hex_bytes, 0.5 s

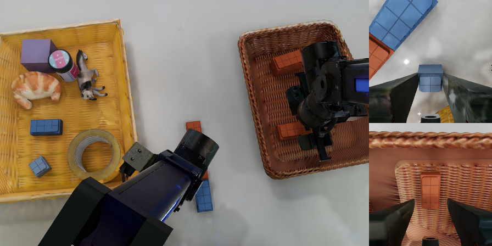R 233 744 193, 0 100 0, -16 1 99, 47. L -36 783 79, -14 99 9, -62 -1 -79, 31. Camera 802, 0 97 26, 100 0 0

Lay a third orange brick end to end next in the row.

8027F39668008008007078028158087F97F77F2704
